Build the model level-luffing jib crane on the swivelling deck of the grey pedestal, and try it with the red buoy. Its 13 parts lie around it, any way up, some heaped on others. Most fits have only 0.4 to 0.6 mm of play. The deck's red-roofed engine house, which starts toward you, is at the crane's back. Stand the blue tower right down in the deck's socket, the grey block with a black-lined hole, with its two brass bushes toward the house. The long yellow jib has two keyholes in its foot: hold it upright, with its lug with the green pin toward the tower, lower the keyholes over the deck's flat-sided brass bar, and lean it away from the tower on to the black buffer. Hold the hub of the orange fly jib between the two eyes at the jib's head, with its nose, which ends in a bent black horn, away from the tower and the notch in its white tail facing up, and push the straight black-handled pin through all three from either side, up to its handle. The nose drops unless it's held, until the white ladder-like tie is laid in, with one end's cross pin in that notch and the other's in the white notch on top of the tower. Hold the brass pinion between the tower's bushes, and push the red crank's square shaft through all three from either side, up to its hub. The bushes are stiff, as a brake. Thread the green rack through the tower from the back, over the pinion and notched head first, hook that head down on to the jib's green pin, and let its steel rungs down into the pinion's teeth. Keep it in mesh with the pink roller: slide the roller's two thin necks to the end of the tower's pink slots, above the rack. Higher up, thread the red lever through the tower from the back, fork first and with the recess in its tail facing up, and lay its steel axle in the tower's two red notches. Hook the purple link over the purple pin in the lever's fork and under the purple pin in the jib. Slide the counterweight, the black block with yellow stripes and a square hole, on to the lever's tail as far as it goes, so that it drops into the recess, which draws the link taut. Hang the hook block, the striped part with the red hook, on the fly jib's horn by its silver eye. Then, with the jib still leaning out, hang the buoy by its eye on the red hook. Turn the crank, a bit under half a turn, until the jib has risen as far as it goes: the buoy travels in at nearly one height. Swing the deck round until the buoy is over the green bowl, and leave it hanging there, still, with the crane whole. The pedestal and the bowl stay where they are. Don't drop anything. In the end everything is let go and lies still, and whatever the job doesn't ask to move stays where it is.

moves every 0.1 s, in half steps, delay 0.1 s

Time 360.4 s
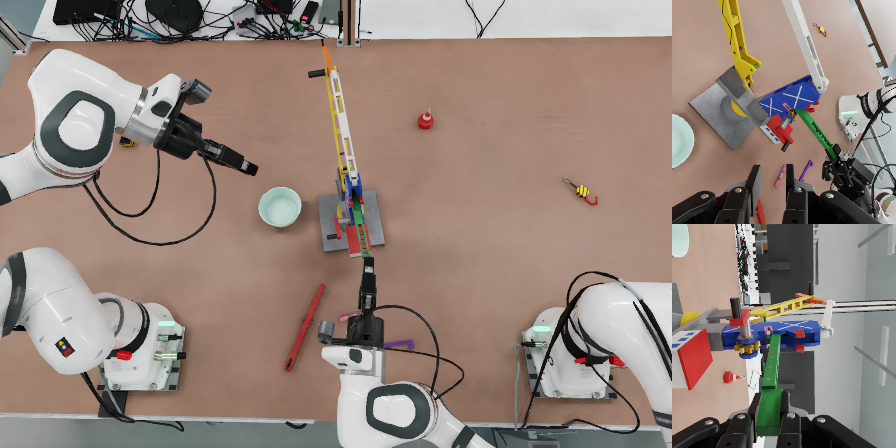C568 R508707315509499600502400499020e606669201 L450674352572568489555433450025e332607265

R504502498
R504502498
R504502498
R504502498
R504502498
R504502498
R504502498
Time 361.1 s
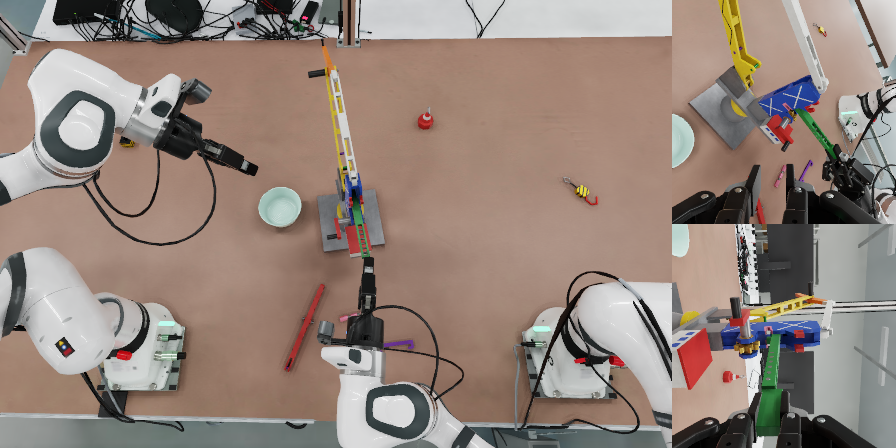C568 R508707315509500600501400500020e605668201 L450674352572568489555433450025e332607265

hold
hold
hold
hold
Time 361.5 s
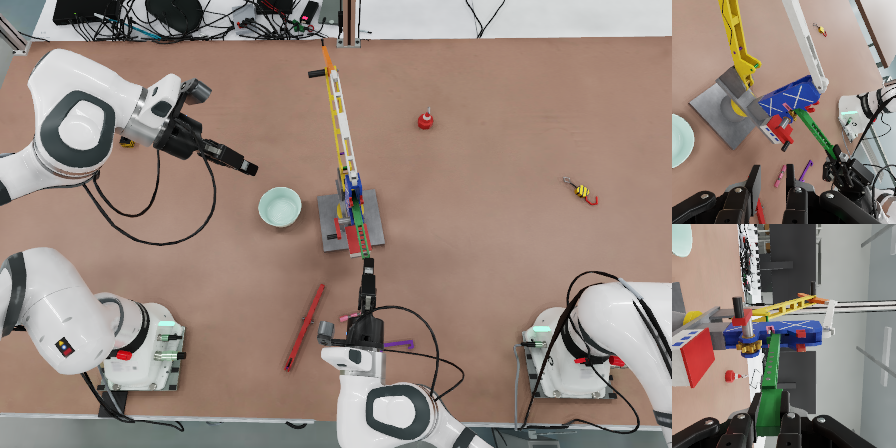C568 R508707315509501600501400501020e606667201 L450674352572568489555433450025e332607265

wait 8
R500500504
R498500506
R498502510
R496502516
R497504518500498502490
R495504524
R495504526
R493502528
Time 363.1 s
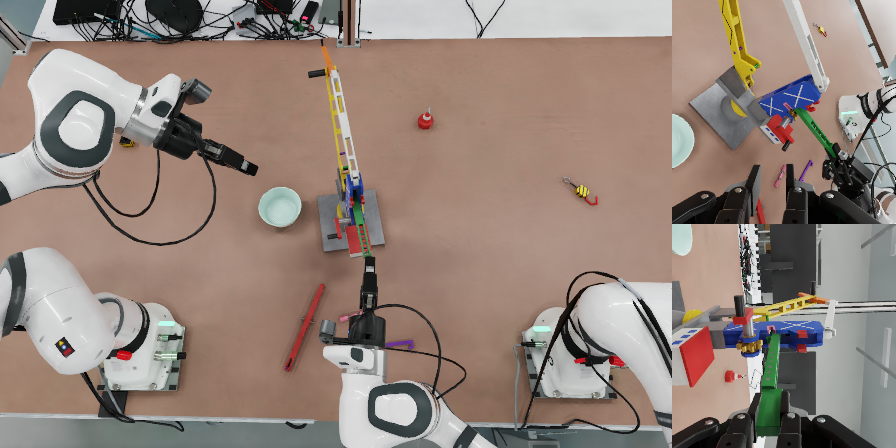C568 R509708316509501600501400501020e606667201 L450674352572568489555433450025e332607265

R491500526
R491500526
R489500526
R489500528
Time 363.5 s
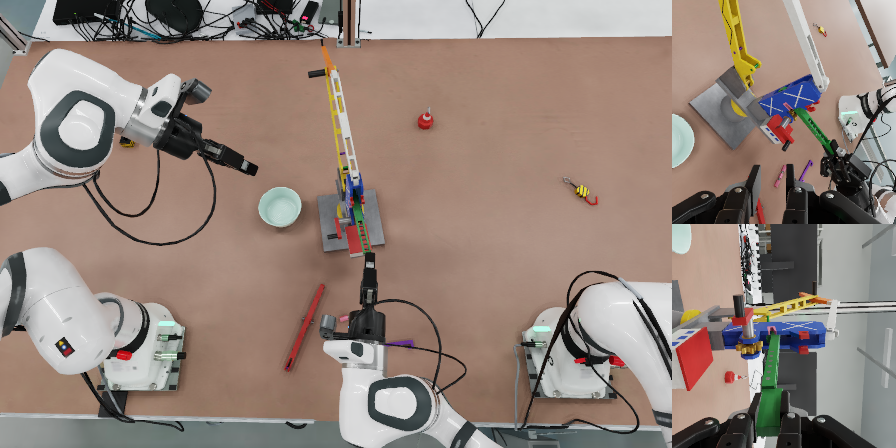C568 R509708318509501600501400501020e605667201 L450674352572568489555433450025e332607265

R489498526
R489498526
R489498526e478500507
R487498530e476500509
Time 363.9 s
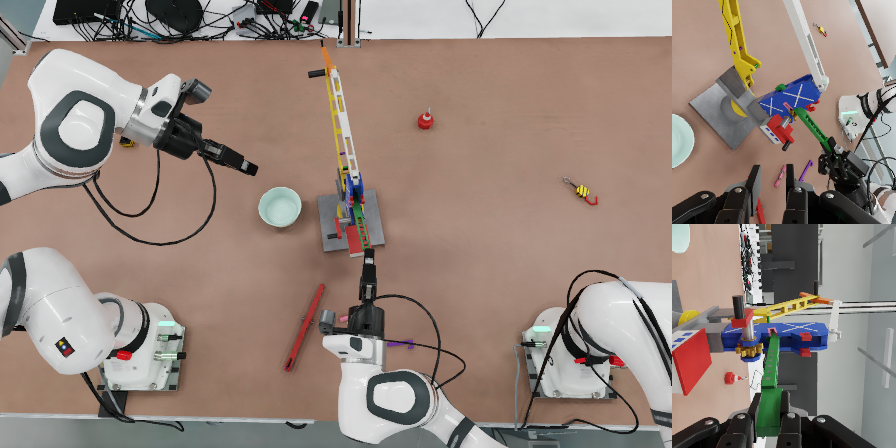C568 R508708320509501600501400501020e603667202 L450674352572568489555433450025e332607265

R489498528
R500500500500500500490
R500500500
hold
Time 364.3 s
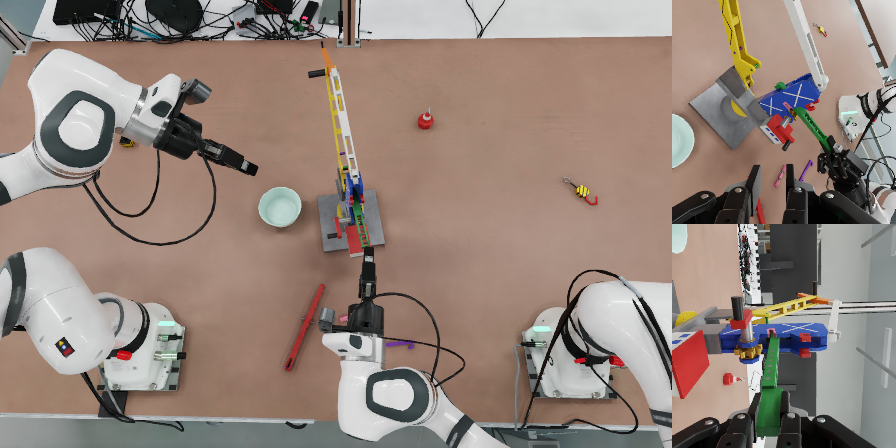C568 R508708321509500600501400500020e603667202 L450674352572568489555433450025e332607265

hold
hold
hold
hold
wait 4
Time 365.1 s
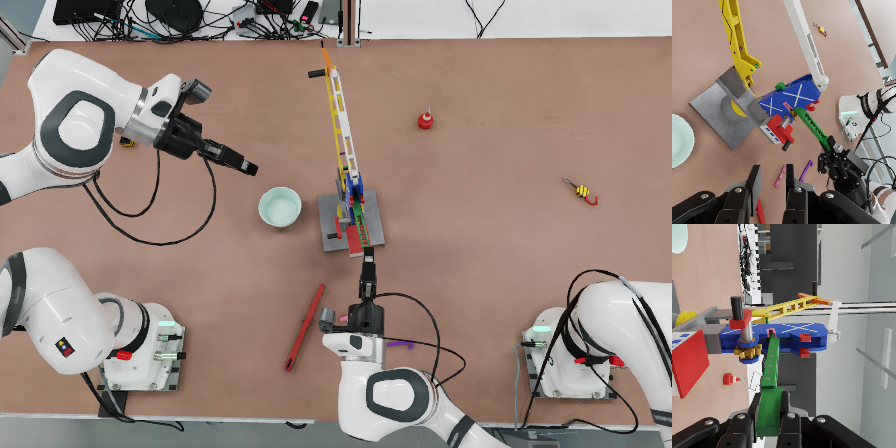C568 R508708321509501600501400501020e603666202 L450674352572568489555433450025e332607265

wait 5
R498498498500502502490
R498498498500504504490
R496498504500506504490
R494496508498506504490
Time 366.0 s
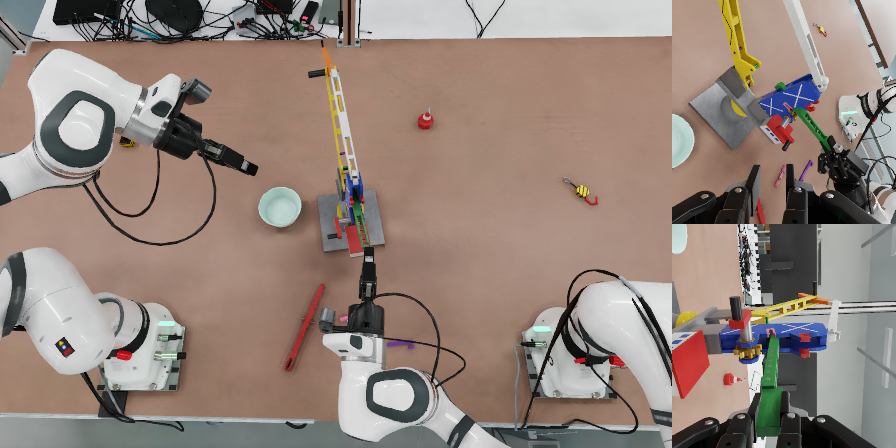C568 R508708321509501600501400501020e603666202 L450674352572568489555433450025e332607265

R492496514498506502490
R493498520
R493498522
R493498520
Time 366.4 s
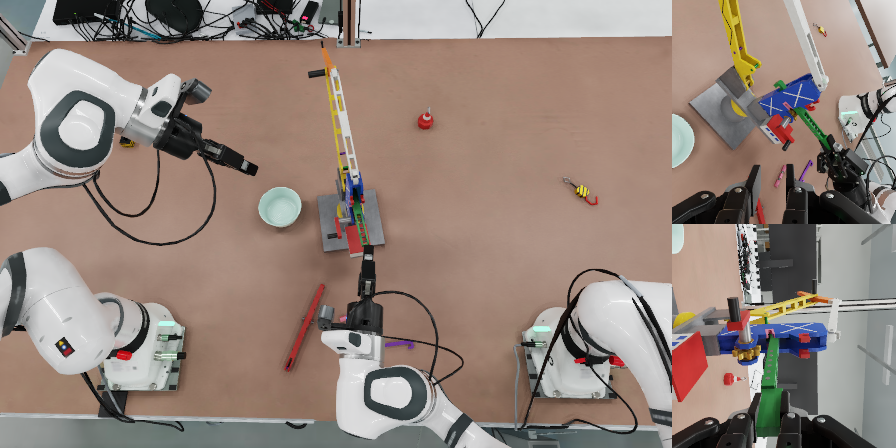C568 R508708322510501599502400501020e601666203 L450674352572568489555433450025e332607265

R493498520
R493498522
R491498526
R491500526
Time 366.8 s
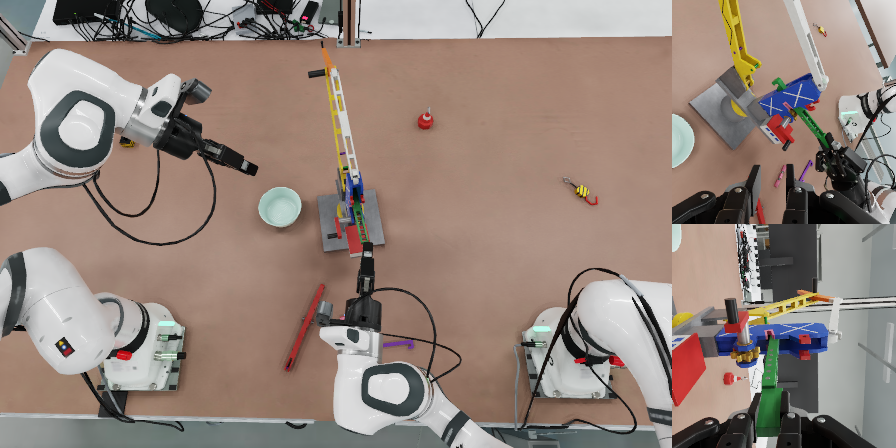C568 R508708324511501599502400501020e600666203 L450674352572568489555433450025e332607265

R491500528
R491500532
R491498534
R491498530
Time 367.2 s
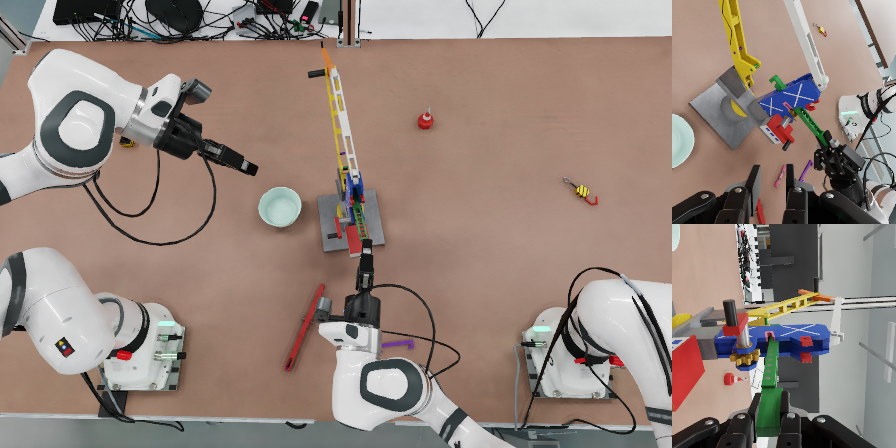C568 R507708326511502599503400501020e599666204 L450674352572568489555433450025e332607265

R491498530
R491498530
R491498532
R491496530
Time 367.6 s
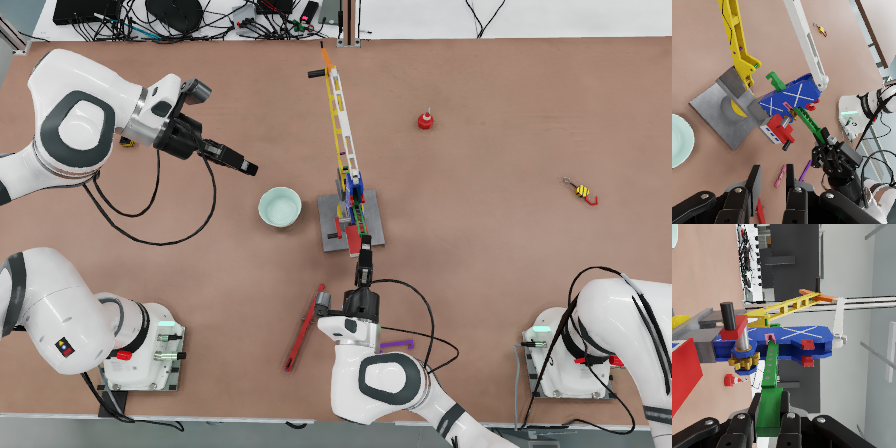C568 R507708328512502599503400502020e597666205 L450674352572568489555433450025e332607265

R491496530
R491496532
R491498534
R491496530
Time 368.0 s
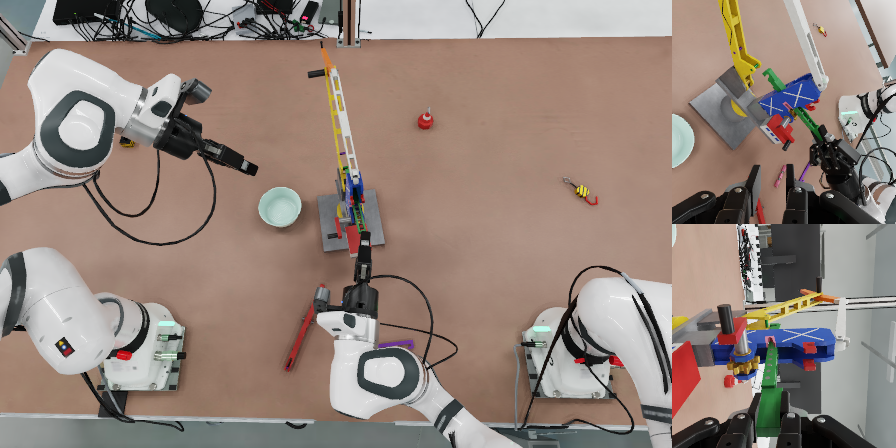C568 R507708330512503599503400502020e596666205 L450674352572568489555433450025e332607265

R491496532
R491496532
R491496534502498500490
R491496532
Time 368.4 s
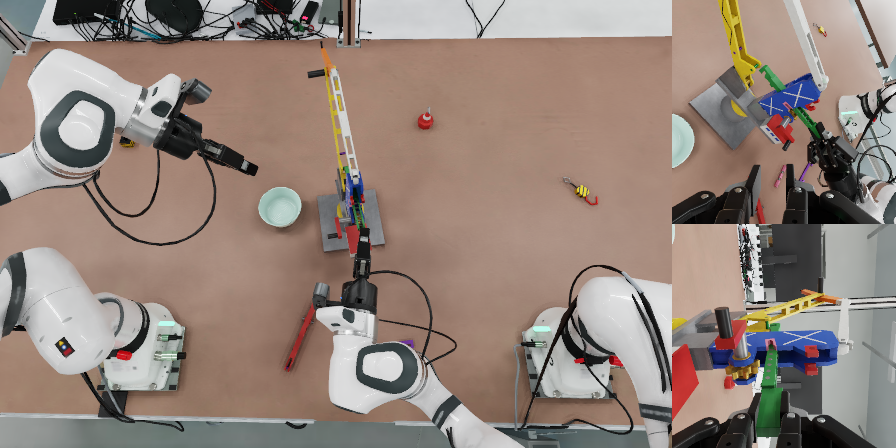C568 R506708332512503599503400503020e594666206 L450674352572568489555433450025e332607265

R491496532
R491496534
R491496530
R493496526e486508506
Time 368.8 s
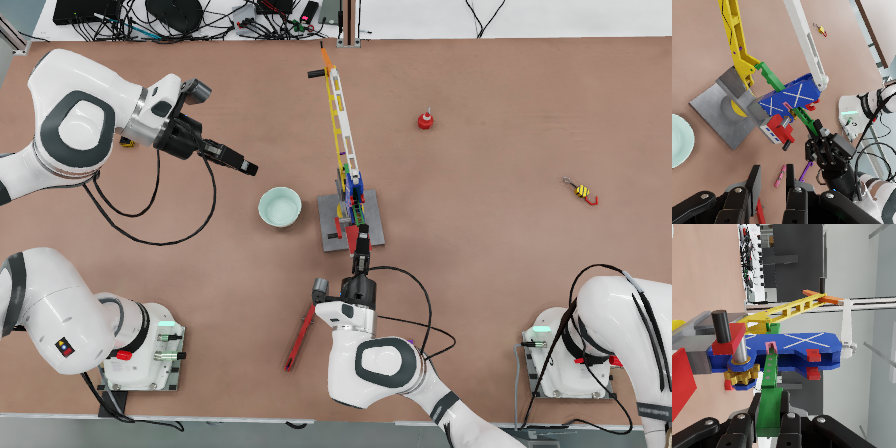C568 R506709335512504599503400503020e593666207 L450674352572568489555433450025e332607265

R493496524e488508504
R493496520
R493498518
R494498516
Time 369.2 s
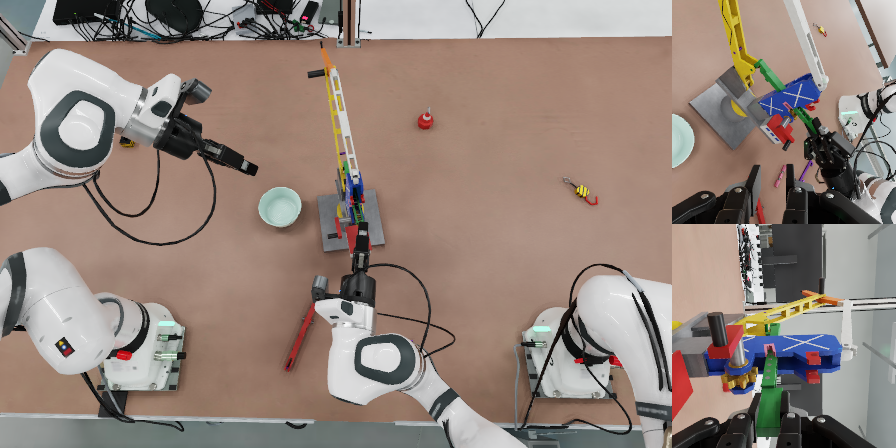C568 R506708336512503599503400503020e592666207 L450674352572568489555433450025e332607265

R494498514
R494498512
R496498508
R496498504
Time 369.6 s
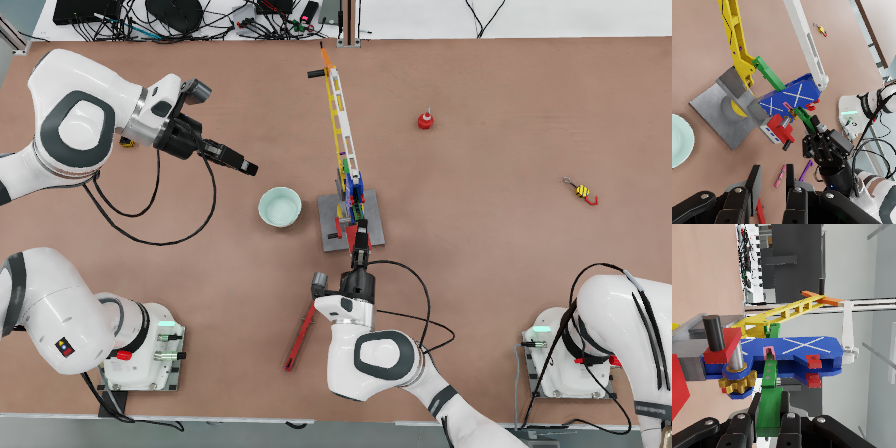C568 R505709338512503599503400503020e591666208 L450674352572568489555433450025e332607265

R496498500
R498496498
R498496496
R498496496
R498496496
R498496496500498500490
R498496496496498500490
R500496498492500498490
R500496496488500498490
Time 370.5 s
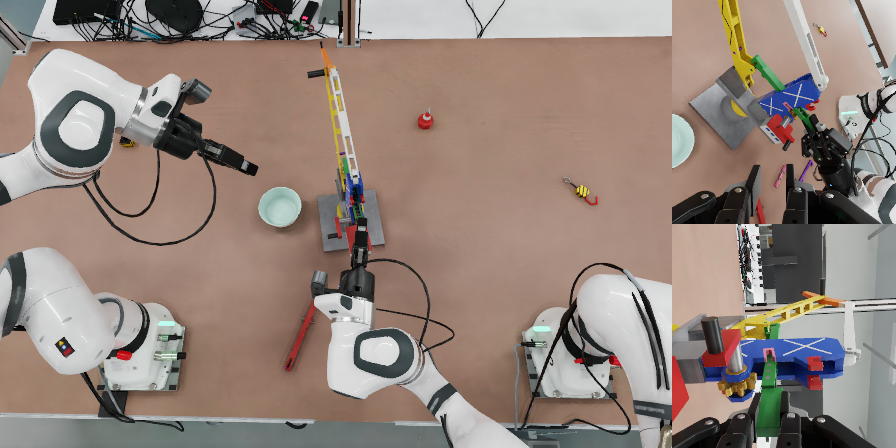C568 R505709338511503599503400503020e590666208 L450674352572568489555433450025e332607265

R500498496484500496490
R502500494480500497490
R502504492478502495490
R504508488478502497490
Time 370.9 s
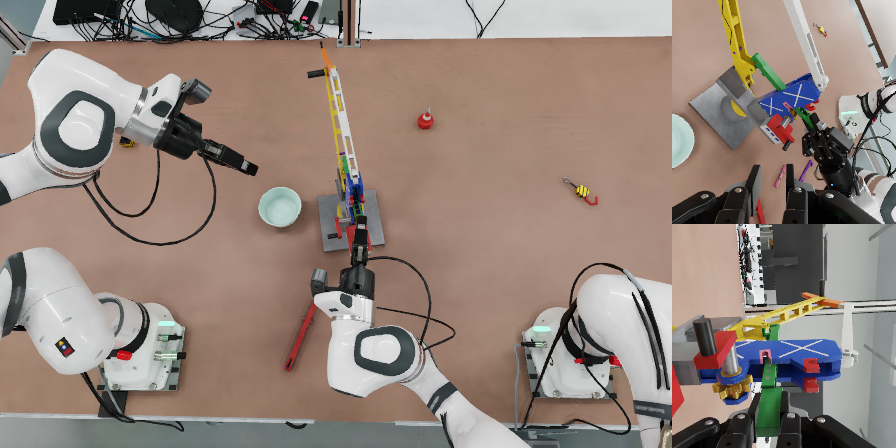C568 R505708339511504599502400504020e590665208 L450674352572568489555433450025e332607265

R504508488480502497490
R504510488482502497490
R504512488484502496490
R506514488484502496490
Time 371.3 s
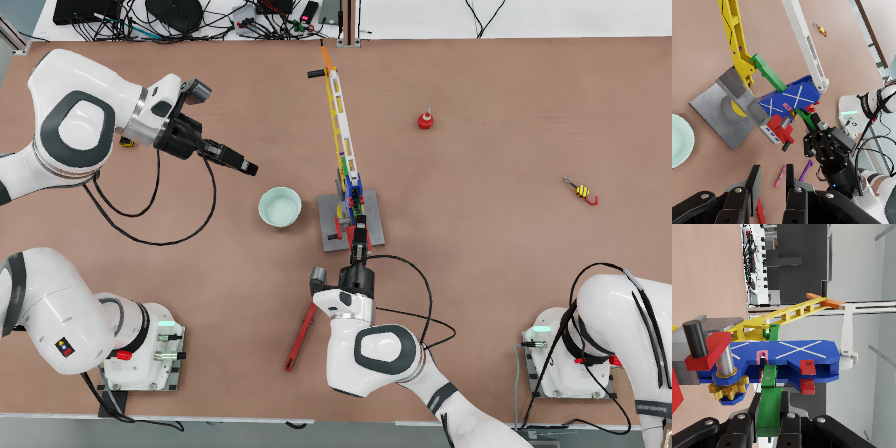C568 R505707339511506599502400506020e590663208 L450674352572568489555433450025e332607265

R506516488484502498490
R506514490486502500490
R506510492490502500490
R504510496
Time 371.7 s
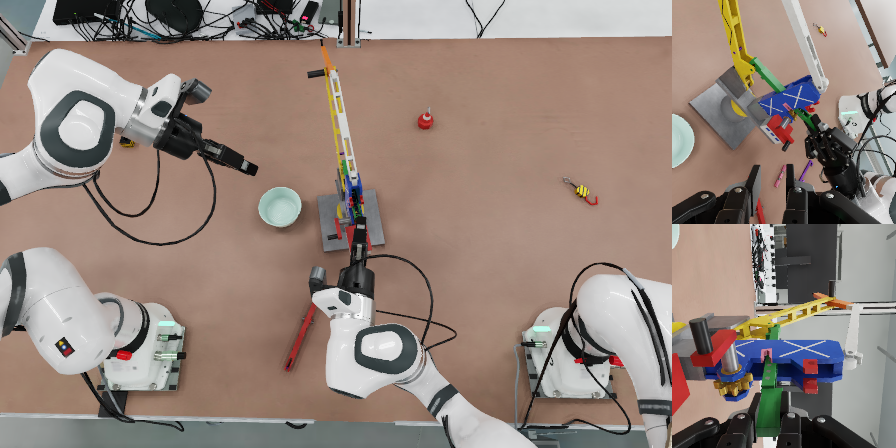C568 R505707338511511599501401511020e591660209 L450674352572568489555433450025e332607265

R504510498
R504508500
R502504502
R502504502
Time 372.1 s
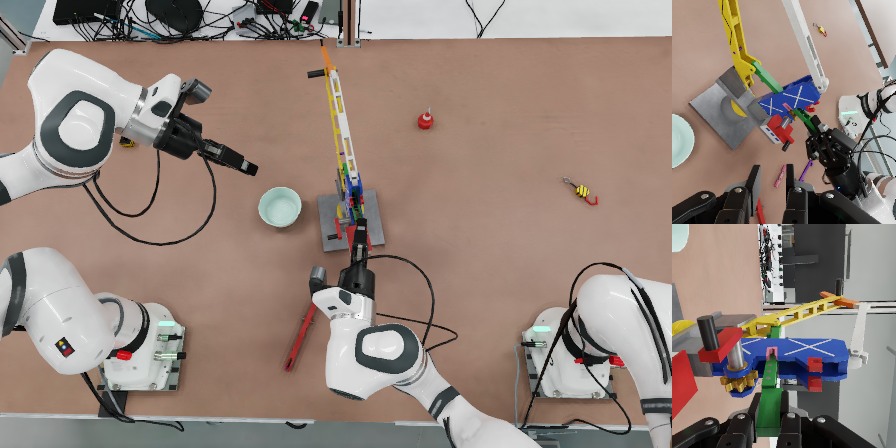C568 R505708337512514598501401514020e591657209 L450674352572568489555433450025e332607265

R502504502
R502504502
hold
hold
hold
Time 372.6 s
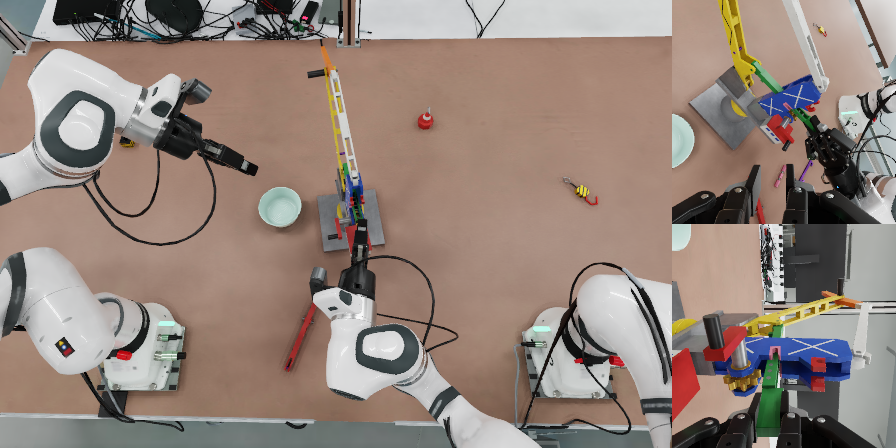C568 R505709337512514598500401514020e591658209 L450674352572568489555433450025e332607265

R500498504
hold
R500500504504500500490
R498504502508500500490
R498506500510500500490
R498510500512500500490
R496512498512500500490
R496510498512500500490
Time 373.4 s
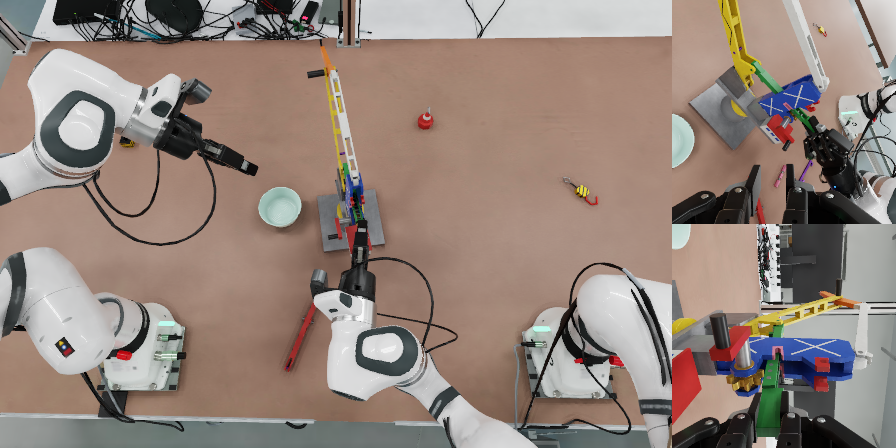C568 R505710337511511599500401512020e591660209 L450674352572568489555433450025e332607265

R496510498512502502490
R496508498510502502490
R496508500510502502490
R496506500508502504490
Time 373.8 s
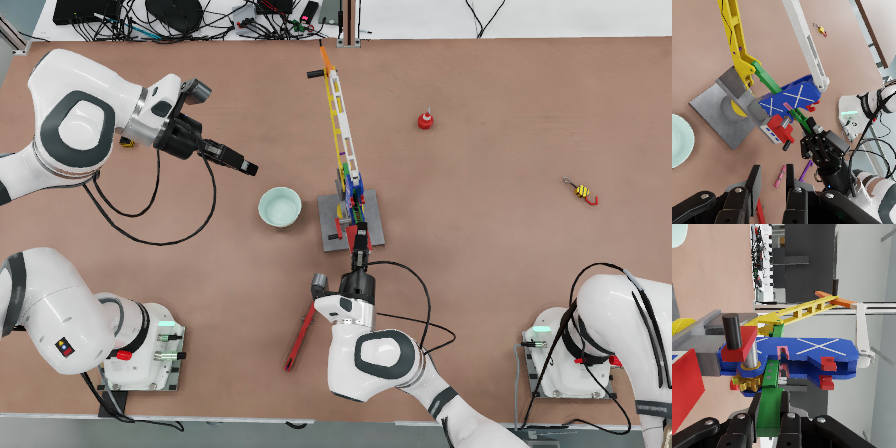C568 R505712337511507599499400507020e591664208 L450674352572568489555433450025e332607265

R496506500508500504490
R496504500506500504490
hold
hold
